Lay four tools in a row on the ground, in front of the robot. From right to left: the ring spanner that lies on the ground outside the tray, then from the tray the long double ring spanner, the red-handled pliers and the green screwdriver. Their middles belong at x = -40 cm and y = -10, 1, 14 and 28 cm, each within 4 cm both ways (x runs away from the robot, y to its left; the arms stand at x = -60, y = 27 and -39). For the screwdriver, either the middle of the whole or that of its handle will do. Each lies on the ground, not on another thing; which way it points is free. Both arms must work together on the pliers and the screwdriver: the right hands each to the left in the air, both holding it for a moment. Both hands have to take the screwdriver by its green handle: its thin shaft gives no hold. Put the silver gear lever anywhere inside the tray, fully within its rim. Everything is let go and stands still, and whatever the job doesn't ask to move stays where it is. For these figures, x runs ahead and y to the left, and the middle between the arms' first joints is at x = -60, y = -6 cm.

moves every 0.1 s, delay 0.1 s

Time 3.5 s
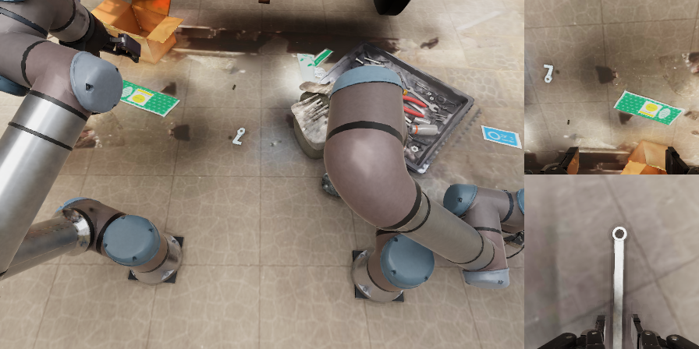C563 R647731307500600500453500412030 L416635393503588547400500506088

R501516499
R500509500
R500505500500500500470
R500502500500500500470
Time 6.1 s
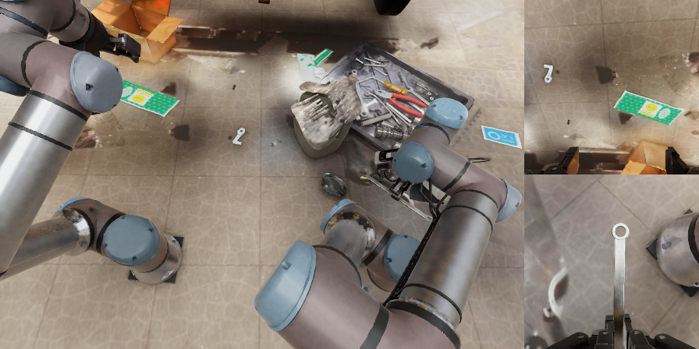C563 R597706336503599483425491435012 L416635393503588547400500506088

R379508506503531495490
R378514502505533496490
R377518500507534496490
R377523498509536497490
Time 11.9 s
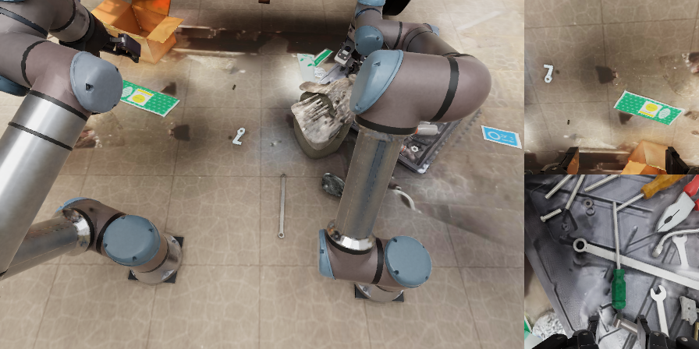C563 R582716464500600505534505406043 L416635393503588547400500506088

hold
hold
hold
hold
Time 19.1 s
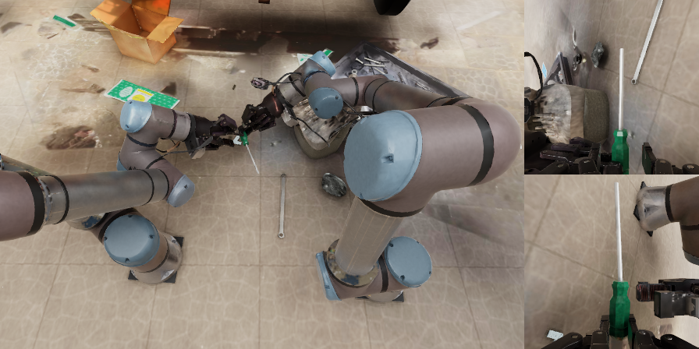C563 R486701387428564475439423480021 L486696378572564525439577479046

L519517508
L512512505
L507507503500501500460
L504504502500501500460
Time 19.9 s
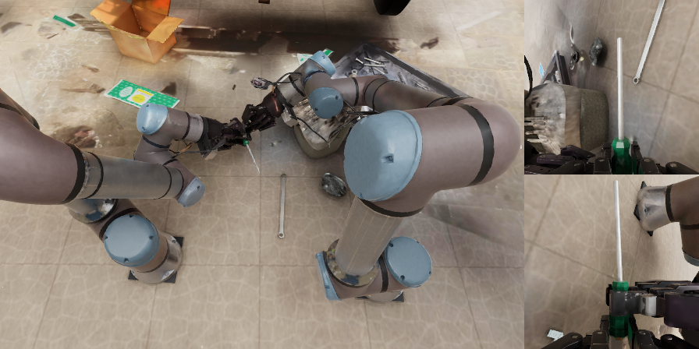C563 R486701387428564475439423479021 L491702381573564524439577480023

L500500500500500500477
L500500500500500500477
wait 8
R500500500500500500522
R500500500500500500522
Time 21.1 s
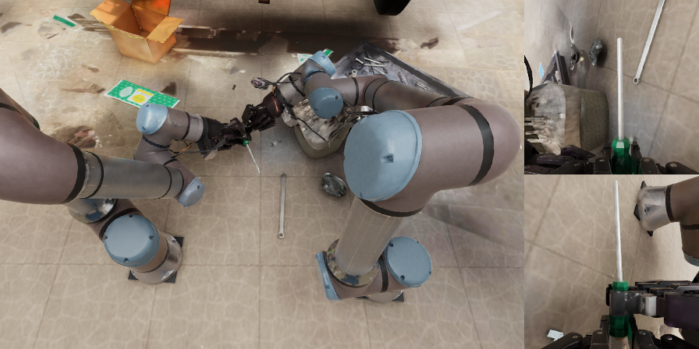C563 R486701387428564475439423479021 L491702381573564524439577480023

R505496501500500500522
R509492503500500500522
R522480505500502499521
R534468508499503498505
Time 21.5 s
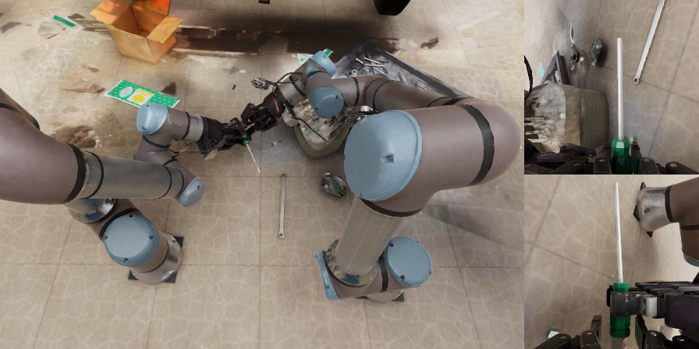C563 R487701387428564475439423480040 L492701381573564524439577480023

R550452507497507495500 L493502498500501503490
R563440505495510492500 L485505497500502505490
R575430501493514488500 L466511492499504512490
R583424497491518486500 L449517487499506518490
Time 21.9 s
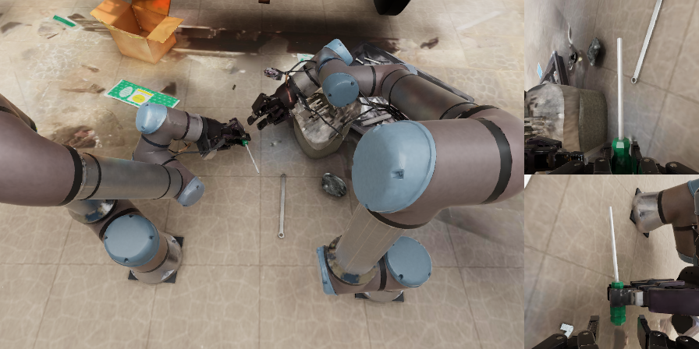C563 R498691388429566477436425485043 L490702380572565524438576480023

R590424496489522484500 L429524479498509526490
R595425495488525483500 L413528473497512532490
R601432498487528482500 L402531466496514536490
R606438500486530482500 L395531462495516539490
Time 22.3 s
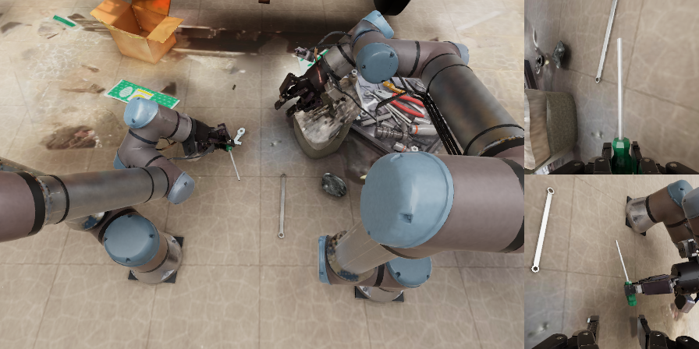C563 R519673387434573482426433503043 L475707377559578519423562484023

R610449505486533482500 L392529456493517541490
R614458509485535482500 L391527452492518542490
R616472516485537483500 L399529452491517540490
R618483521485539484500 L406532454491516537490
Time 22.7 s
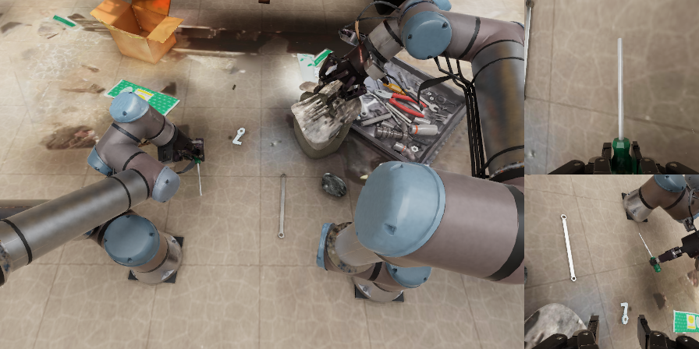C563 R545660388441580489421447531043 L450714368532594510406532494023

R617497527486540485500 L425540462492513530490
R617508531486541486500 L442548469493511523490
R614521536486541488500 L462550479495507515490
R612530540487541489500 L477550487497505509490
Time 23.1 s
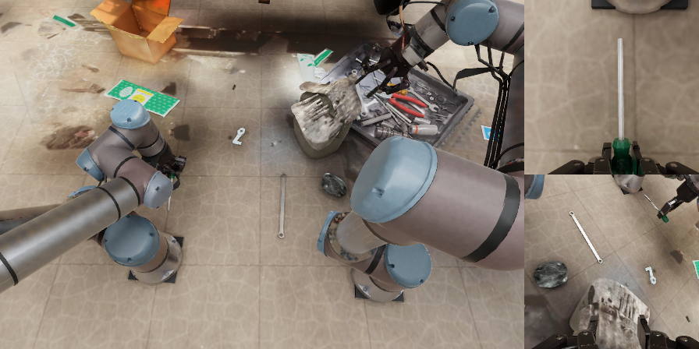C563 R573659394449586497431462562043 L430723359506600502400506504023

R607540544487540491500 L488539493498503505490
R604547547488539492500 L493529496499501503490
R600554550488538493500 L496519497500501502518
R596558553489538494500 L498511498500500501518
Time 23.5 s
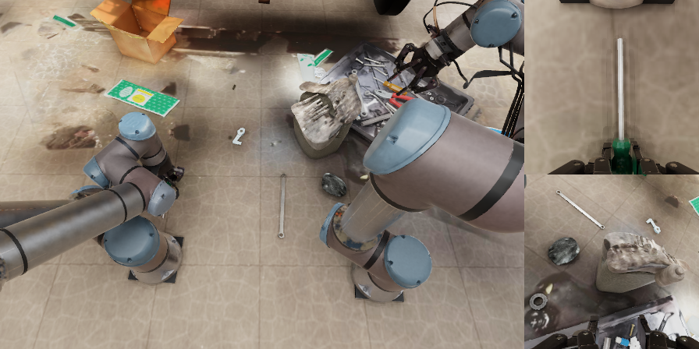C563 R602669405457590503457476587043 L426734357500600500400500507023

R592563555489537495500 L499507499500500500518
R589566557490537496500 L499504499500500500518
R586568559490536497500 L499502499500500500516
R584570560490535497500 L499502499
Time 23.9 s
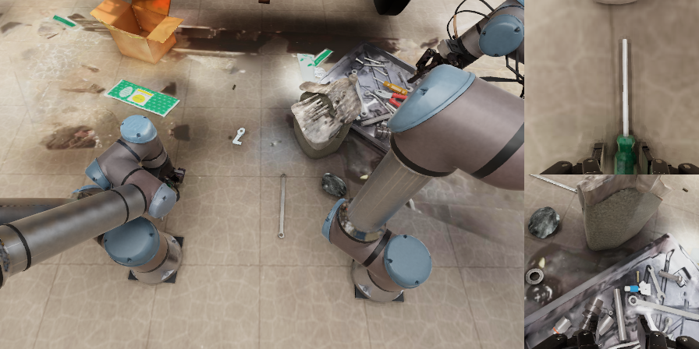C563 R621683416461592507482485597043 L426735357500600500400500507041

R582571562490534498500
R580572564491534499500
R573568561491532499500
R567563557492529500500
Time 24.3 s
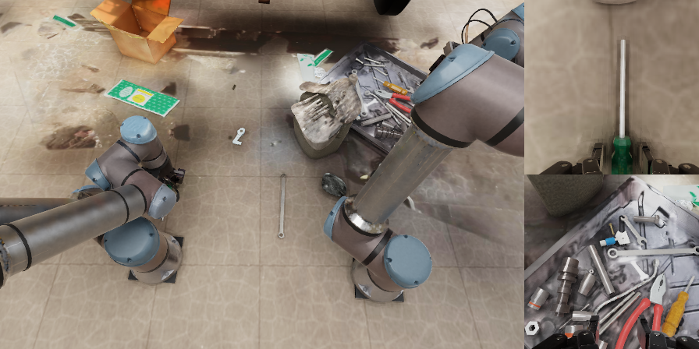C563 R643702433465593510514494599043 L426736357500600500400500507041

R553551546494523500500
R542540537495518500500
R528526524497512500500
R517515515498507500500
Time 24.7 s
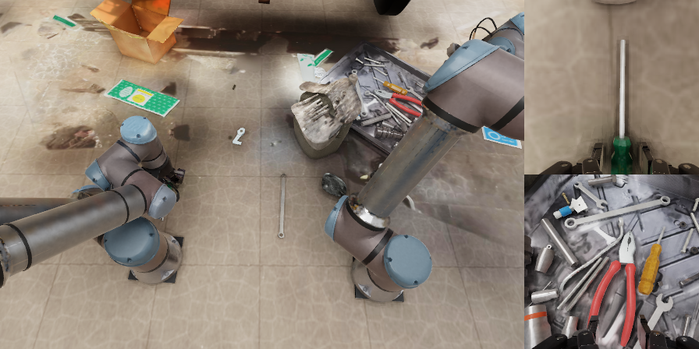C563 R655713442467594511530499595043 L426736357500600500400500507041

R510508508499504500500
R506503504
R504501502
R503500501
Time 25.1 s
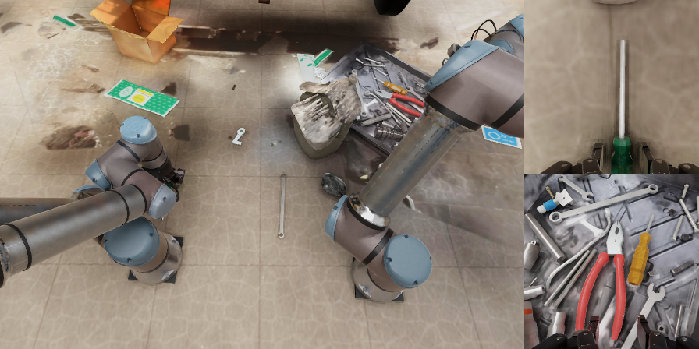C563 R658716445467594512535501594043 L426736357500600500400500507041

R502499500
hold
hold
hold
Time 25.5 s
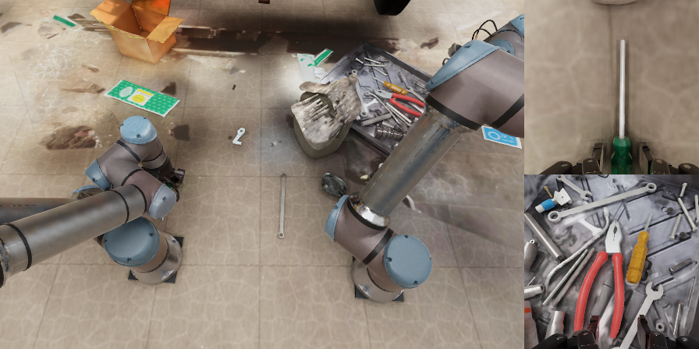C563 R658716445467594512535500594043 L426736357500600500400500507041

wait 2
R492505503500500500494 L500495500
R485511506500500500494 L500491500
R472526511500499500488 L500479500
R461539516500499500488 L500470500
R463547515500499500490 L500461500
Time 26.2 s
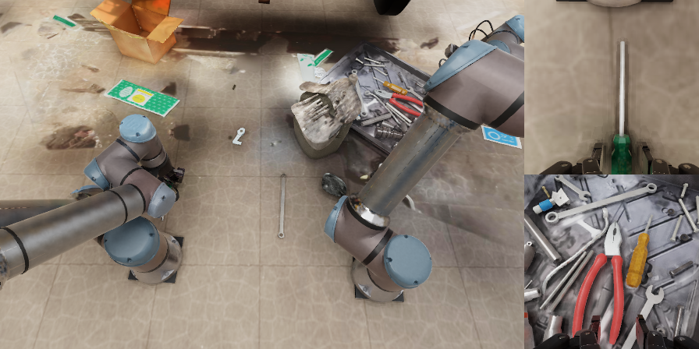C563 R656718446468594512535500594038 L426733357500600500400500507041

R469550512500500500493 L500456499
R479541508 L500461499
R487532504 L500467499
R492521502 L500478499
